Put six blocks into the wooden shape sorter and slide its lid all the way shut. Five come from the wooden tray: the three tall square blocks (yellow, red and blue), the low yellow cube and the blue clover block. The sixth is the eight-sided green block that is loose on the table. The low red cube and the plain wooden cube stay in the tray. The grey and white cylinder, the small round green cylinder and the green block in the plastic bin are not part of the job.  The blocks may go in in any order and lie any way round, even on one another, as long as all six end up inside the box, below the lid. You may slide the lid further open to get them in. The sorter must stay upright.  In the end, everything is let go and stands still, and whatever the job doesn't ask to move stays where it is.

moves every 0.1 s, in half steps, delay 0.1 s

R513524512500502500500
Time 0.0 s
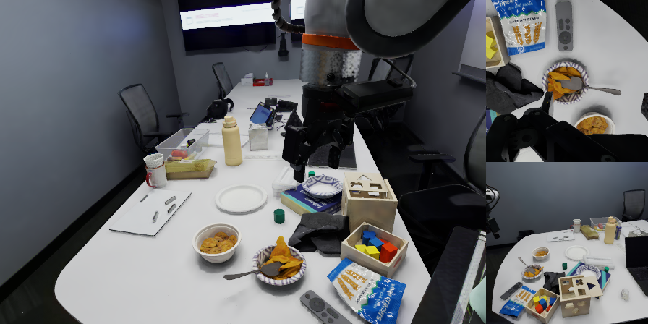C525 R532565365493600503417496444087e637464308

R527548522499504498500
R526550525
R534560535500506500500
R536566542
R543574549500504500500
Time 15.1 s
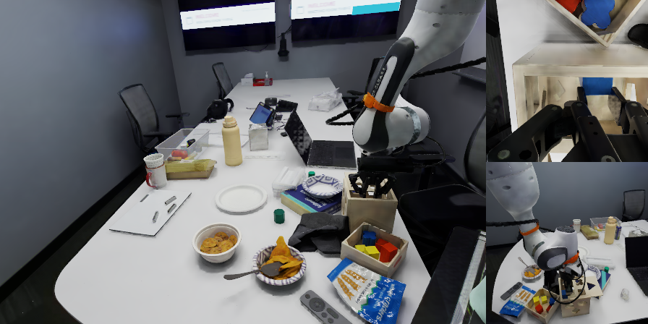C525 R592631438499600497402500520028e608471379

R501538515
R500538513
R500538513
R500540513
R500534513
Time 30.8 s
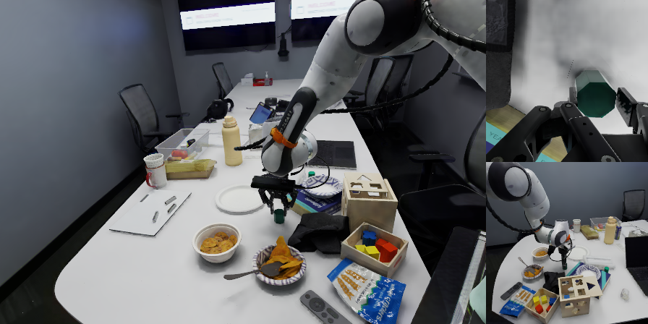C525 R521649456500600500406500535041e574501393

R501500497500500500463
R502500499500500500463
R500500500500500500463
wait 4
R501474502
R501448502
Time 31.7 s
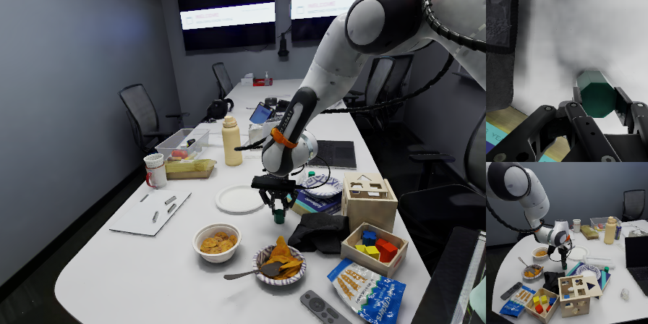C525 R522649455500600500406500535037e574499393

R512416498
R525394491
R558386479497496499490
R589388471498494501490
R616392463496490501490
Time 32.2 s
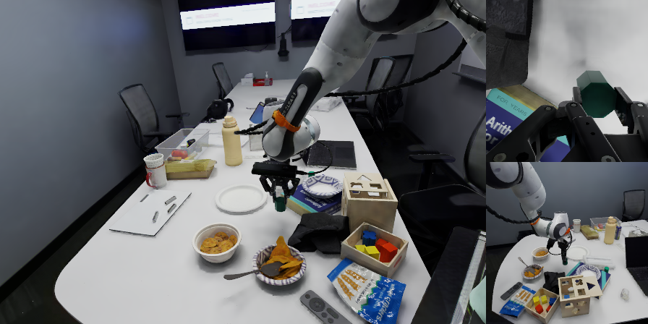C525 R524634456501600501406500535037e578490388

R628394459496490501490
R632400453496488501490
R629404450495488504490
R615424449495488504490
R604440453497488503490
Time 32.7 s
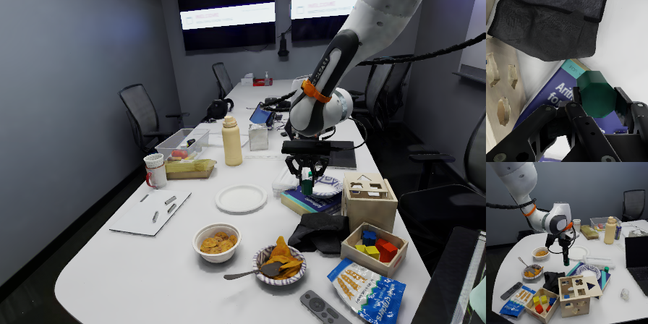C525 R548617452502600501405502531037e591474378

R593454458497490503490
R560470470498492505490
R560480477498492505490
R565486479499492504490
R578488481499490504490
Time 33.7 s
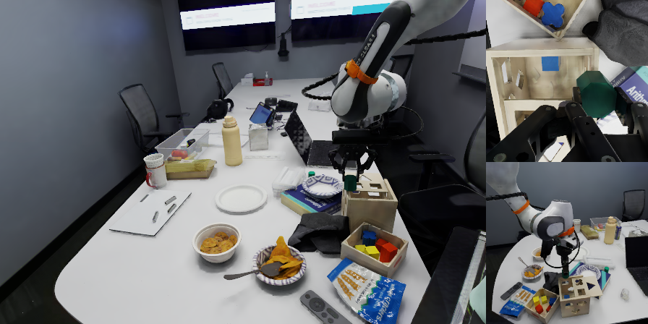C525 R578610440503600498403503523037e604463364

R541492502504494505490
R532490506504494505490
R524492508506494504490
R525492510506496504490
R523494511506496504490
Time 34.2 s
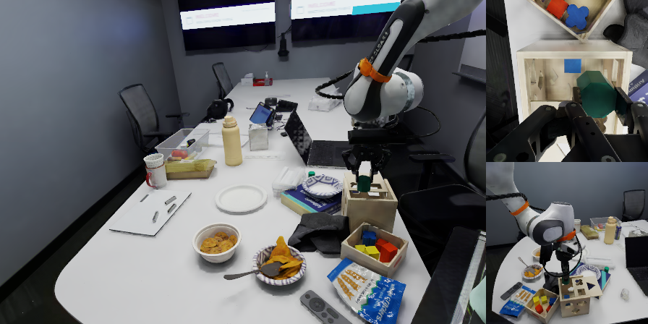C525 R586610438503600497402503521037e607461361

R521494512506496504490
R520492514506496504490
R520492514504496505490
R520492514504496505490
R514492516506496504490
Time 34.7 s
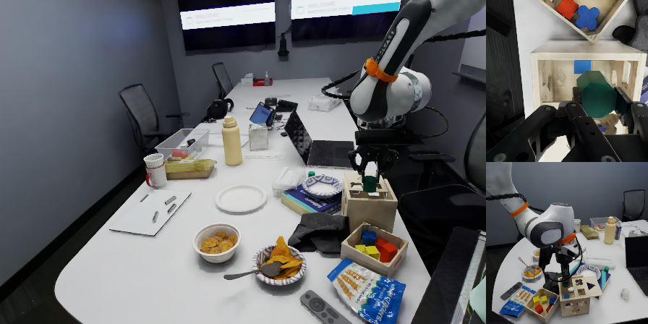C525 R590610436503600497402503521037e608461359

R508494516506496504490
R502494518506496504490
R500494519506496504490
R500494519506498504490
R500494519506498504490
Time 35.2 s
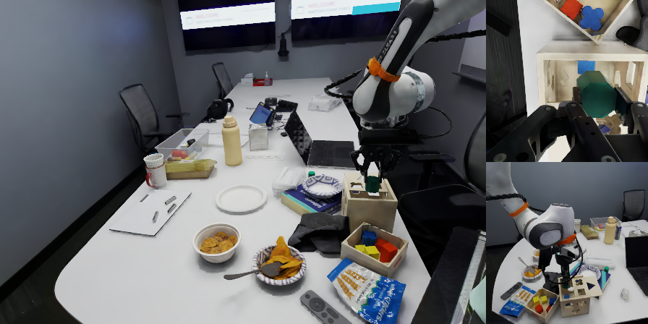C525 R592610436502600498402503520037e609461359

R502494516
R500496511
R498498507
R495500504
R494500502
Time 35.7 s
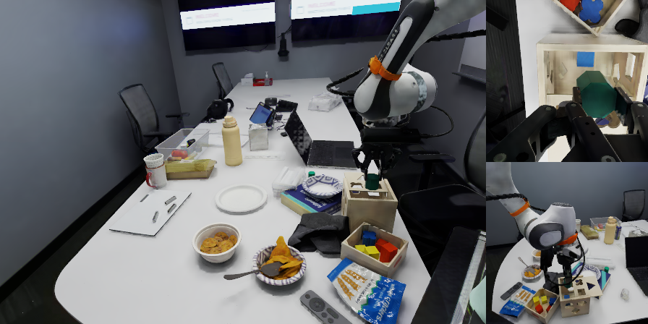C525 R592609438501600500402501519037e609461359

R496500501
hold
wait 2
R498526501
R497552499496500501490
R497580497
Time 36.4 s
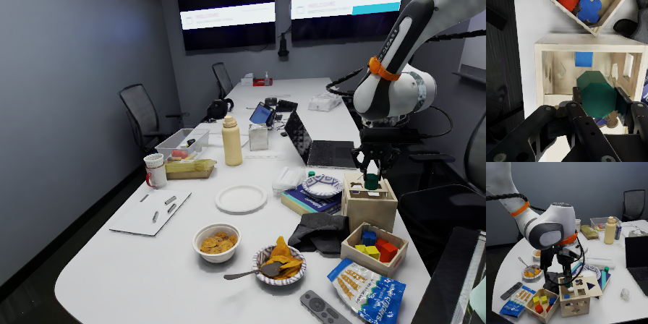C525 R592610438500600500402500519037e609461360

R498596494
R499588496
R499580496
R500566500
R499554503
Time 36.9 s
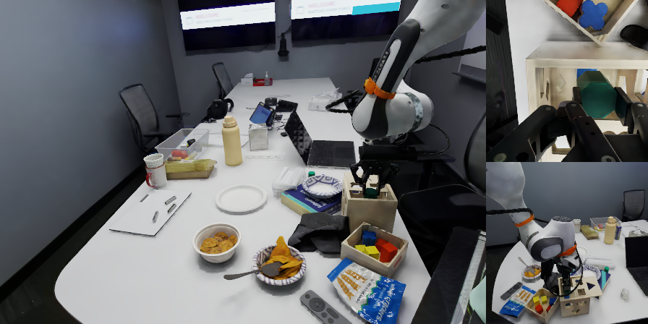C525 R592622436500600499402500520037e607465369

R499546504
R499540504
R499532504
R499530504
R499530503
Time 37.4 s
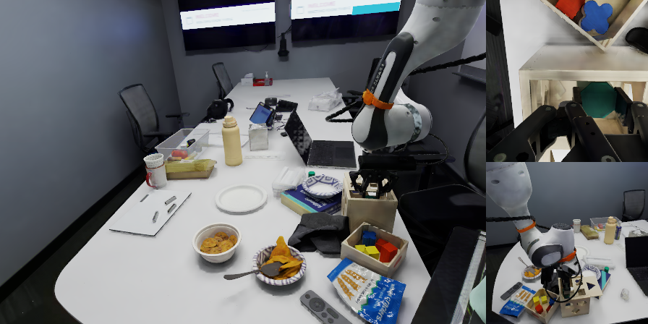C525 R592628436499600499402500520037e606468375

R499530503
R498532501
R498528501
R499522503
R499518504
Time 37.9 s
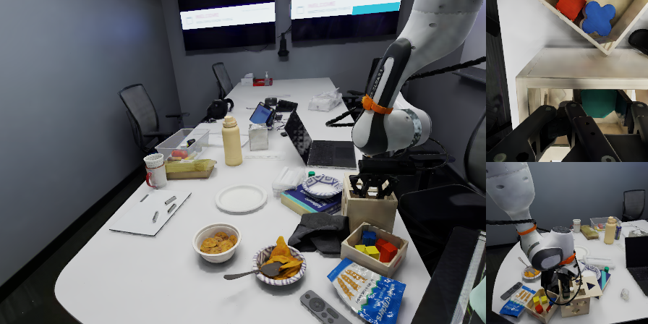C525 R592631435499600499402500520037e605470377

R498514505
R498512505
R499512504
R499512503
R499510503
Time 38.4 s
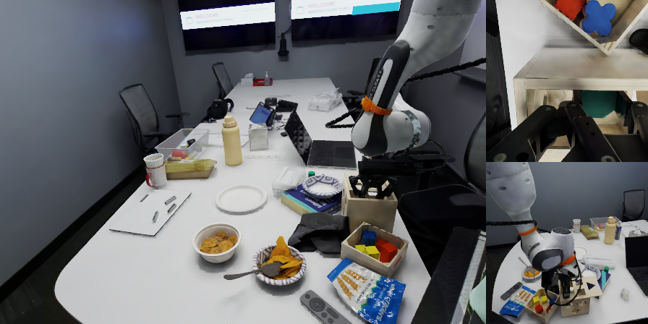C525 R592632435499600499402500520037e605470378

R499506503
hold
hold
hold
R504498499
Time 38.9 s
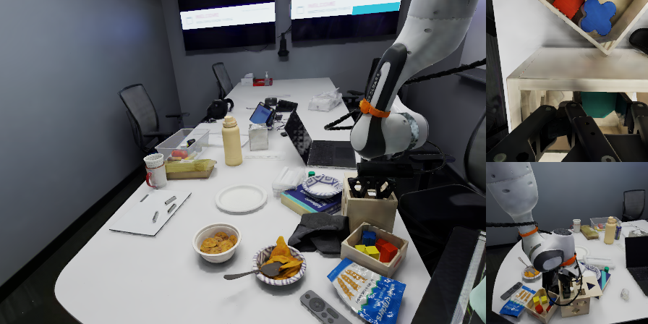C525 R591633436499600498402500519037e604472380

R504498499
R503498497
R501498497
R501498497
R501498497
R501498497
R501498497
R501498497
R501498497
R501498497
R501498497
R501498497
R501498497
R501498497500500500514
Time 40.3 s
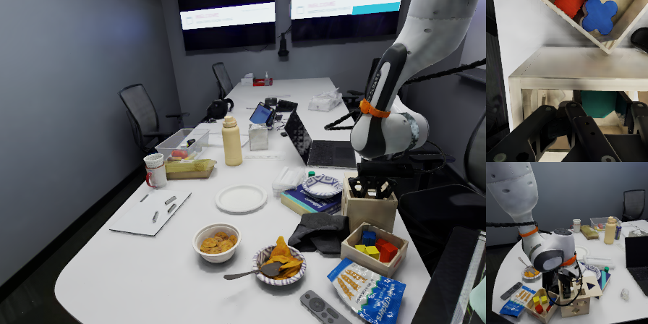C525 R591633436500600498402500519037e604472379

R501498497500500500508
R499498498500500500508
hold
hold
hold
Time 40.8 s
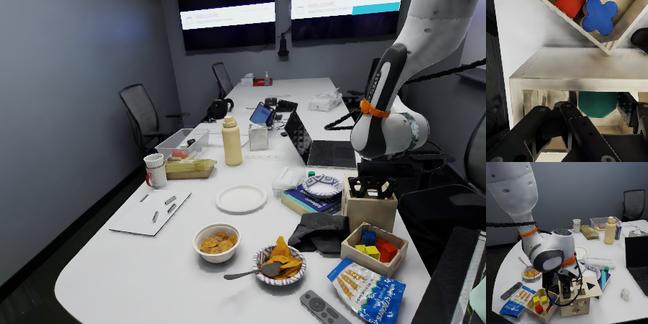C525 R591633436500600498402500519045e604471379

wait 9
R500486500
R501470502502500499500
R504468518
R507472532
R512482547
R517492560
R518498568
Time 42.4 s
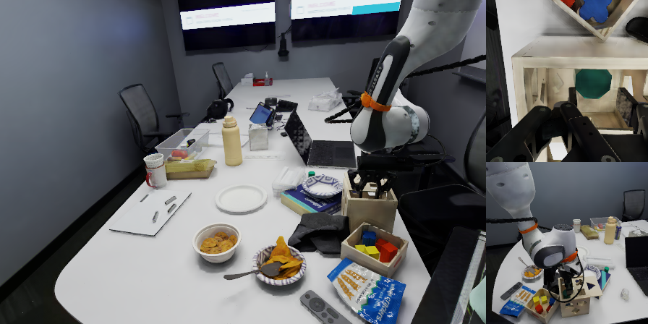C525 R592628440500600501402499519045e605470377

R518506568
R517512560
R513516548
R511518543
R511518538
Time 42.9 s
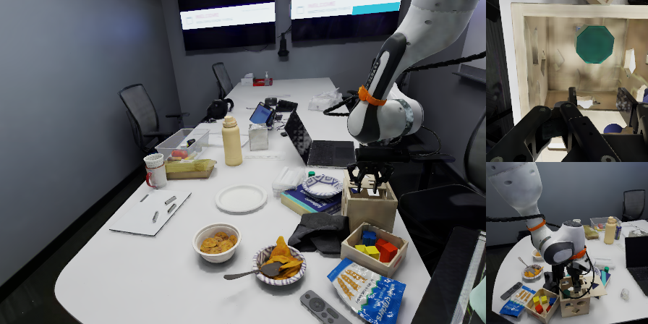C525 R593626448500600501402500519045e606471378

R511516536
R511516536
R510516535
R510516535
R509516531
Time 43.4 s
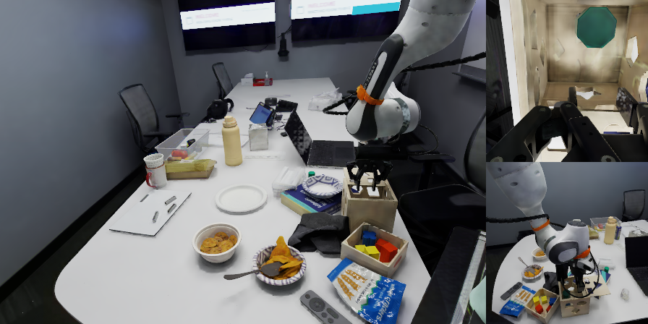C525 R594627452500600501402500519045e606472380

R509516525
R507516521
R506514517
R505514515
R505514515
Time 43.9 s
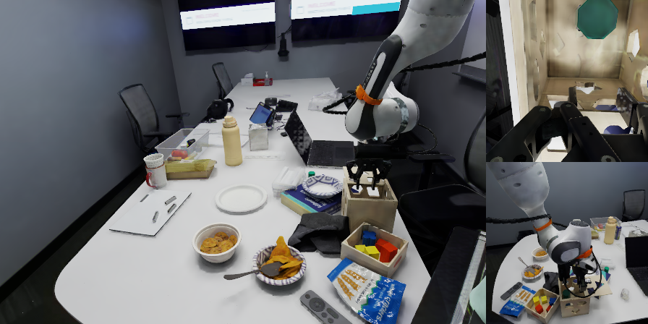C525 R595627454500600501402500519045e606473382

R505514513
R503510509
R499506504
R496502501
R493498498
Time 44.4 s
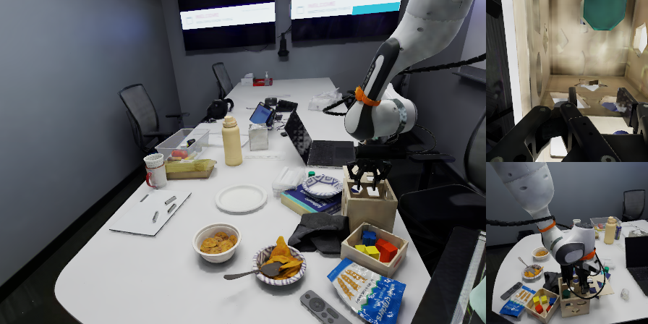C525 R596629456501600499402501519045e606475384

R493496498
R497496497
R499496496
R501496496
R501496497
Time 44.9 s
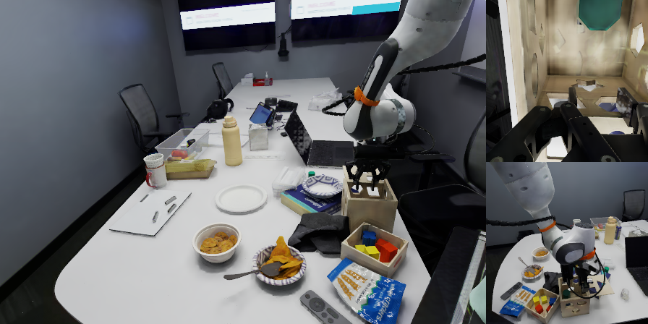C525 R595629456500600499402500519045e606475384

R501496496
R501496496
R501496496
R501496496
R501496496
R501496496
R501496496
R501498496
R501498496
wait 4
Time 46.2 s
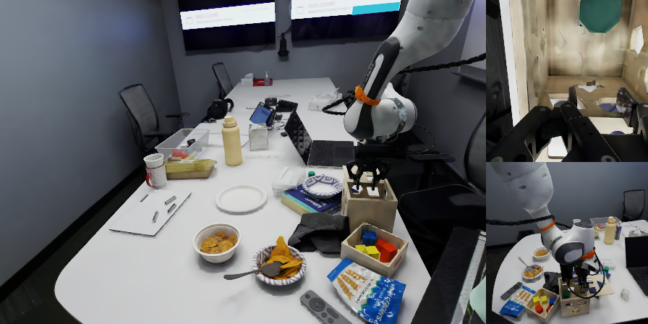C525 R595628456500600499402500519045e606474383

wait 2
R497478491
R495454480
R488436455502512499500
R485426433501526497500
R479440410499538498500
R476458396499546496500
R483474415499538496500
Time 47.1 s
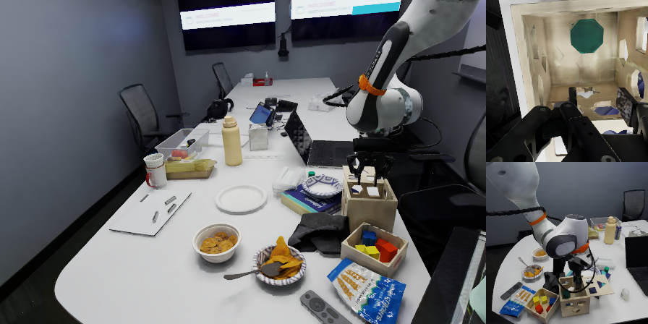C525 R593620448500600500405500530045e607467373

R485484416499540496500
R488488417501544496500
R493490437502536495500
R489490432503538497500
R485488429505540496500
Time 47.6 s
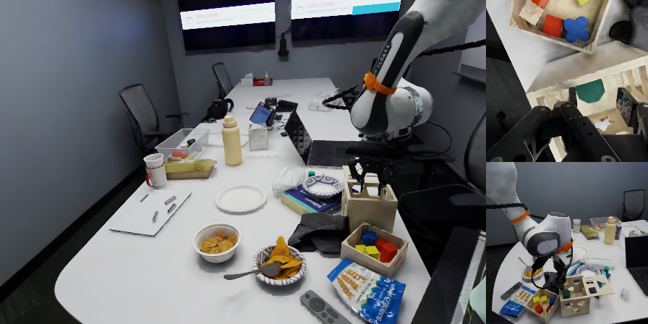C525 R589618431501600497415503553045e606462363

R489490445505534496500
R486492437505536496500
R484494431505542496500
R488496447506534498500
R484508444506538498500
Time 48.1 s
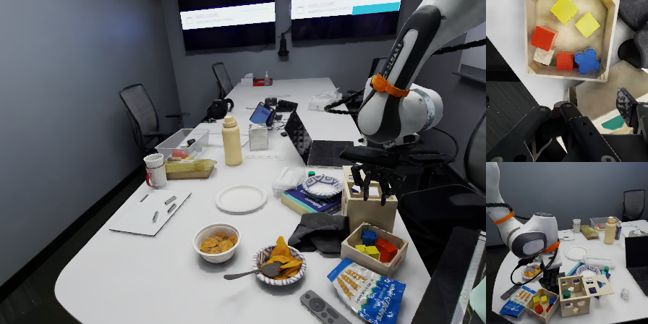C525 R587617418502600495430505571045e607460356

R482520443506542498500
R481538439503550497500
R479552440503550497500
R482544460504538499500
R483550470504532499500
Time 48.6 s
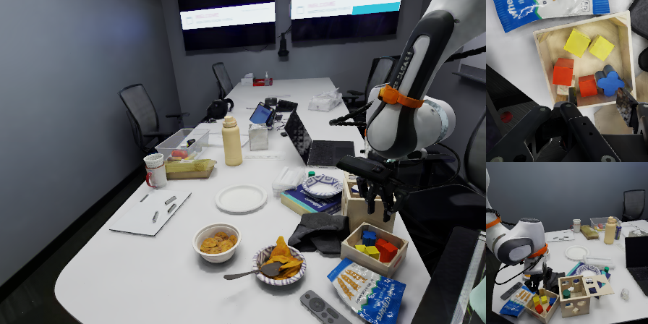C525 R585622405503600495452506588045e606460354

R484552480502530499500
R486552484502528499500
R485550486501526497500
R485540493502518499500
R486534496502516499500
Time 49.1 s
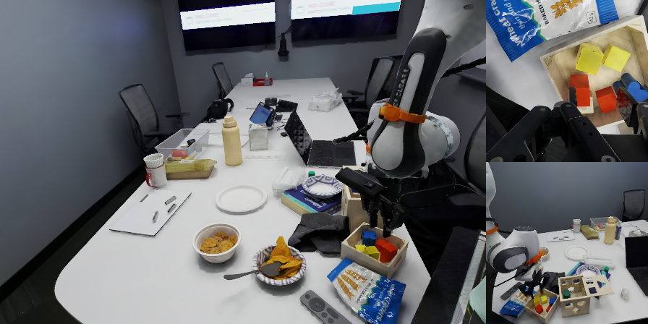C525 R583629400502600495468506594045e602462361

R490530501502514499500
R492528501502514499500
R490528501502514499500
R490530501502514499500
R488530502502514499500
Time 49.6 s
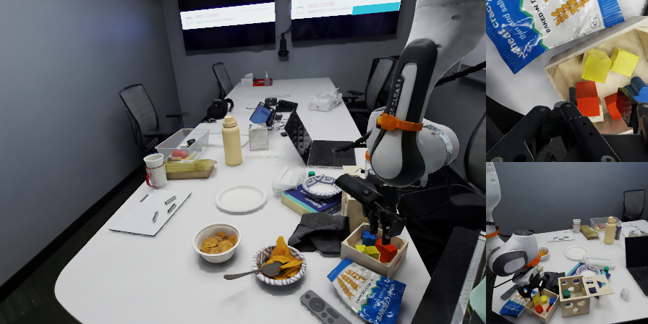C525 R583632397503600494475506597045e599464365

R488526502502512499500
R487522505503508501500
R486516509503506501500
R487512511
R489510512
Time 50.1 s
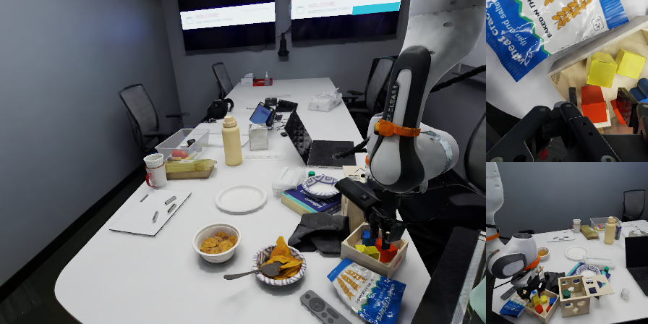C525 R583635396502600494479507598045e597466367

R490510514
R491510512
R493510509
R496508506
R497504503
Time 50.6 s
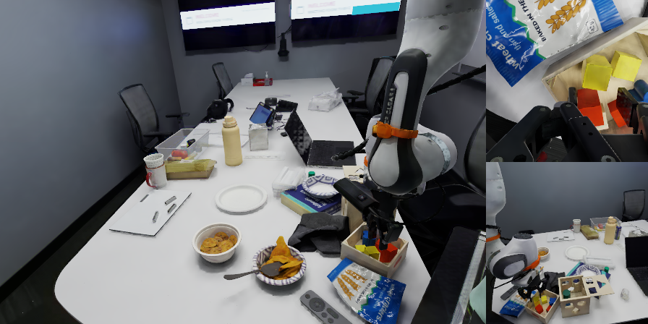C525 R582636397502600495481505598045e596467369

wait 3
R499496498
R499496498
R499496498
R501496497
R501496497
R501496497
R501496497
R502496499
R502496499
R502496499
R502498499
R503498497
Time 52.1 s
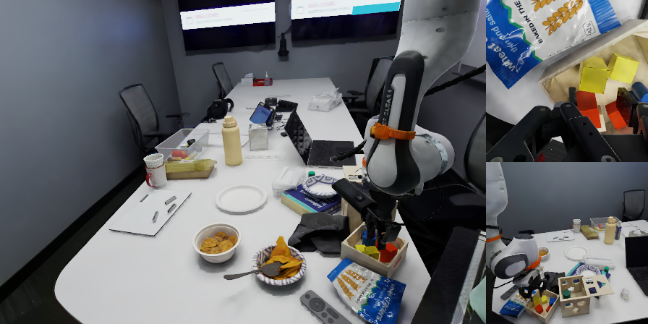C525 R581636398502600495481505598045e596467370

R503498497
R503500497
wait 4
R500508500
R500516500
R497522499
R497524499
R498528501
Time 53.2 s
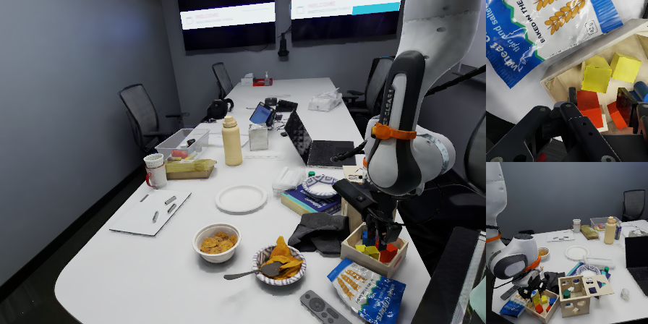C525 R581636397502600495481506598045e596467370

R497532503
R496534506
R496532506
R494528508
R493524511
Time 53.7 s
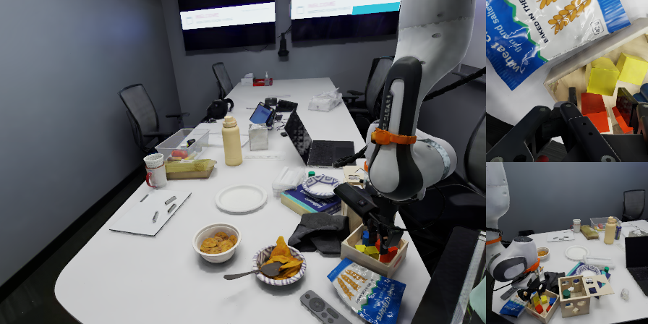C525 R582639396502600494480506598045e594469372

R491520512
R491518512
R493516511
R494516508
R496512506
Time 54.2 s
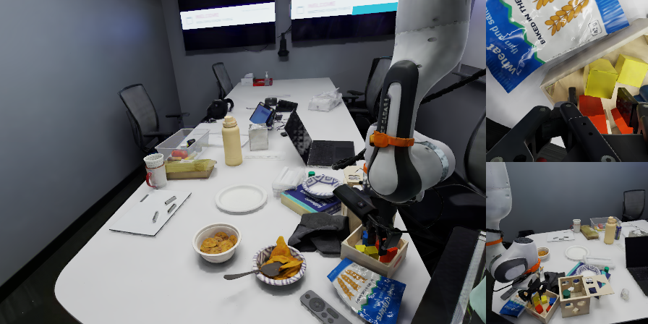C525 R581640397502600495481505598045e593470374

R497508503
hold
hold
R499496498
R499496498
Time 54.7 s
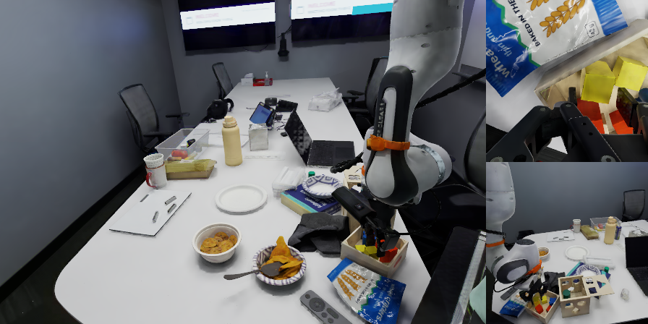C525 R581642398502600495481505598045e592472376

R499496498
R499496498
R499496498
R501496497
R502496499
R502496499
R502496499
R502496499
R502496499
R501496497
R503496497
R503498497
R503498497
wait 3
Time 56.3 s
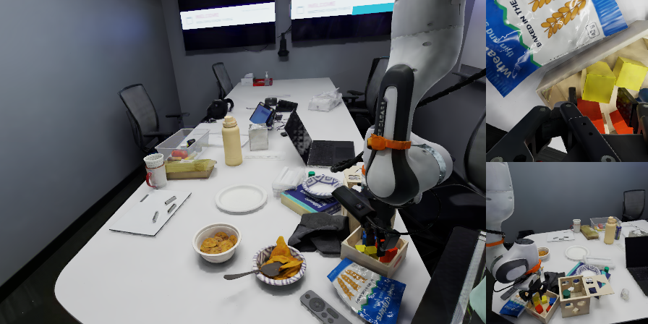C525 R581641397502600495481505598045e592472375

hold
R501500502500498500460
R501500502500498500460
R501500502500498500460
R501502502500498500468
R500502500500498500470
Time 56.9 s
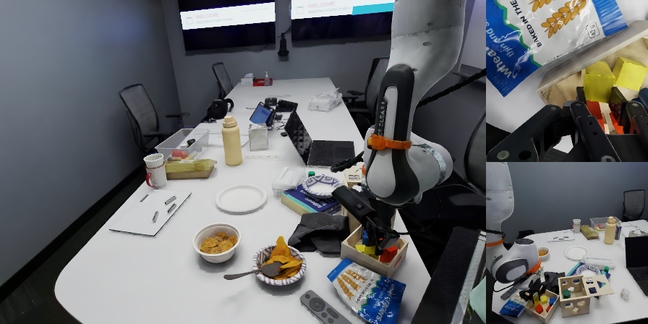C525 R581641397502600495481505598030e592472375

R500502500500500500470
R500502500500500500470
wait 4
R505482502
R512464504
R515444505
R518430504
R518420504
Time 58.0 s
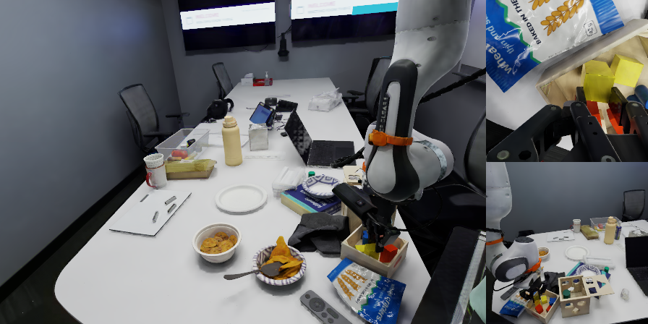C525 R581639398502600495480505598030e594469372

R518418502
R519412512500490500490
R518406521500482500490
R520406539500466500490
R521406554502456499490
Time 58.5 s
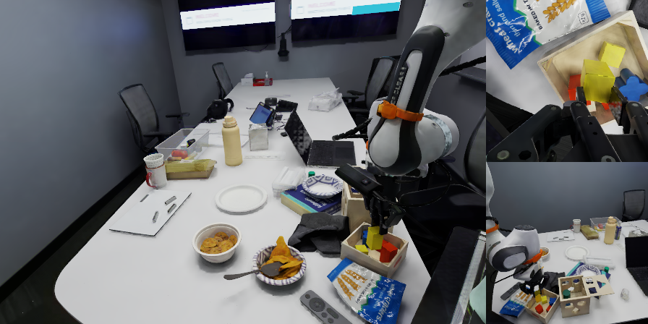C525 R583626401502600495475505597030e603461357

R523408566502448499490
R523412577502446499490
R522418581499444498490
R523422583499444498490
R524430587499444496490
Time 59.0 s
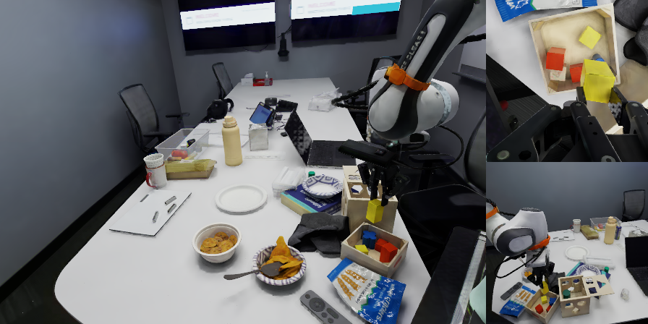C525 R586610413501600497446503584030e612457345

R526438591501444496490
R527452594501444496490
R528464598499444496490
R530482604498444494490
R528498604498446494490
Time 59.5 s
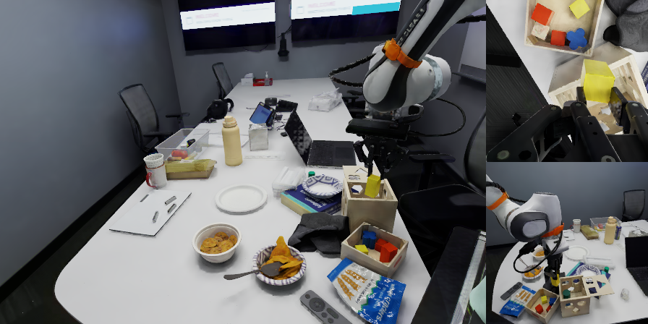C525 R589600428501600500420501559030e614457344

R521510584495460493490
R517520577494466494490
R512522570494470496490
R511520566495472498490
R513518561497476497490
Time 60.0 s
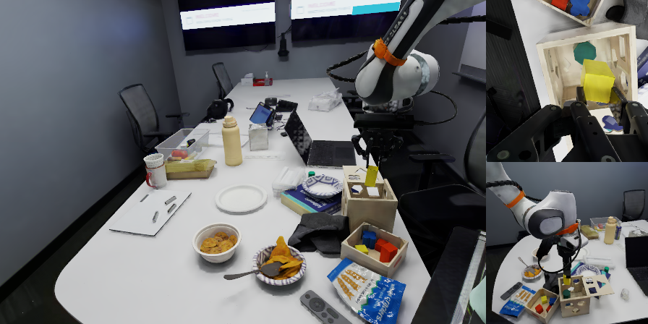C525 R593600441502600501407502537030e611459352

R510516547497484497490
R508514540497486497490
R504514537497488497490
R504512537497488499490
R504512537497490499490
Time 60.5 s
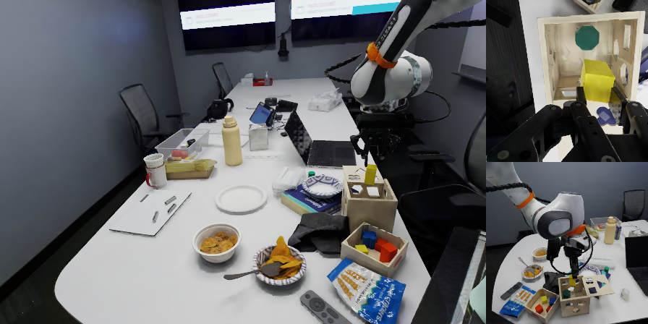C525 R594602447503600501403502526030e609460358

R506512536497490499490
R506512534497490499490
R504512530497492499490
R502510525
R499508522
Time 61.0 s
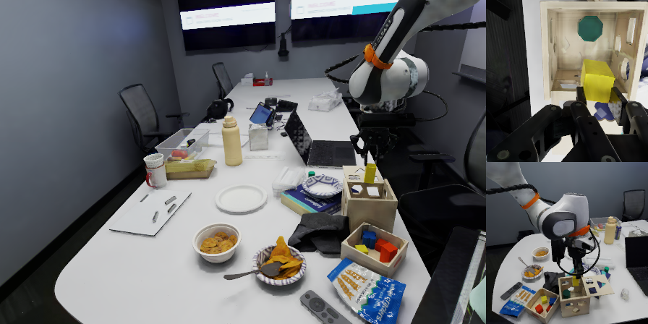C525 R595602450502600501402502520030e608461360

R498508518
R497506516
R498506513
R498506513
R498506511
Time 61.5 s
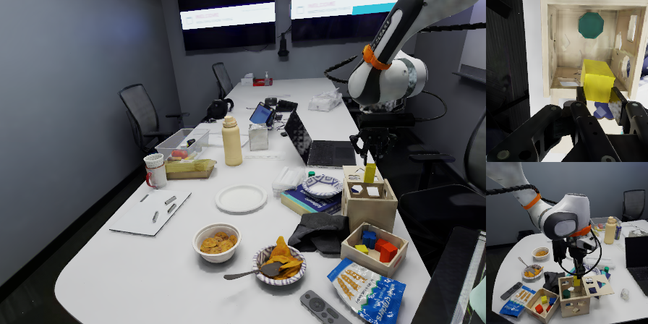C525 R595603451502600501402502519030e607462362

R498506507
R499504503
hold
hold
R499496498
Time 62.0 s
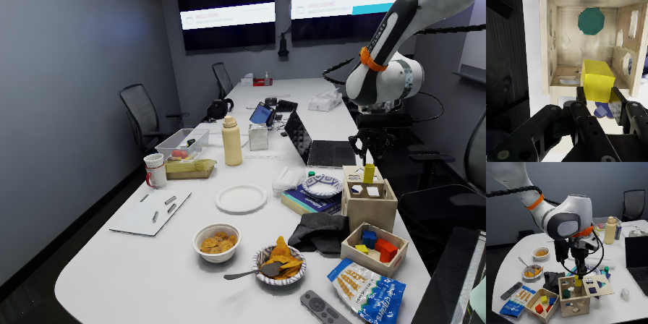C525 R595604453503600500402503519030e606463364

R499496498
R499496498
R499496498
R499496498
R499496498
R499496498
R499496498
R499496498
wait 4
R501502497
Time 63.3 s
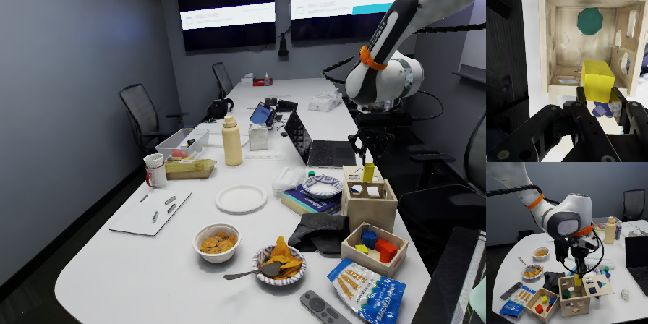C525 R595603453503600500402503519030e606463364

R501502497
R502522495501500496490
R504542494502500493490
R504564494502500493490
R504580501504502492490
R504588505504502494490
R503592508504502494490
R501590510
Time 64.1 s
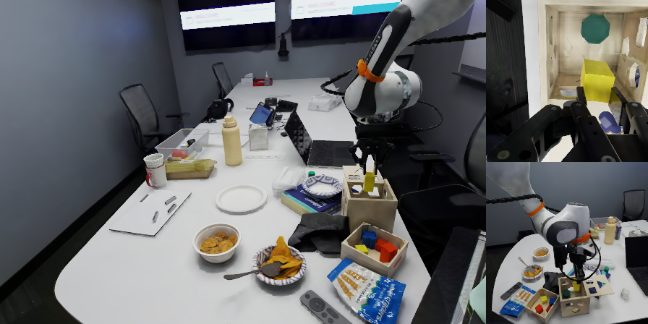C525 R596612450505600499402505519030e604465368

R500588513
R501588515
R500582517
R500566519
R502558523
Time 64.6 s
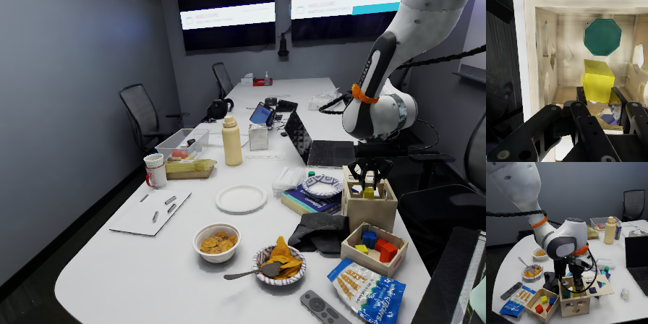C525 R596625449506600498402506520030e600471377

R502550525
R502546525
R502544523
R501538521
R501536521
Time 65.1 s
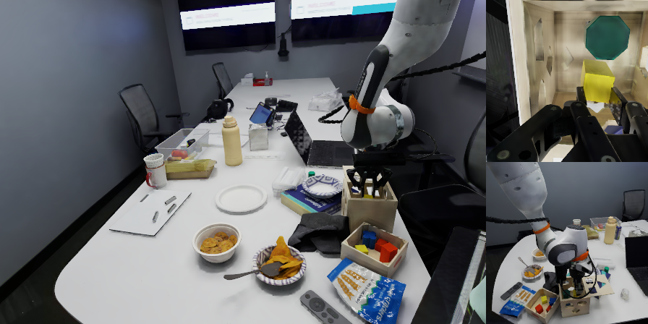C525 R596632450506600498402506520030e598475382

R503534520
R503534520
R502534518
R502530518
R502524516
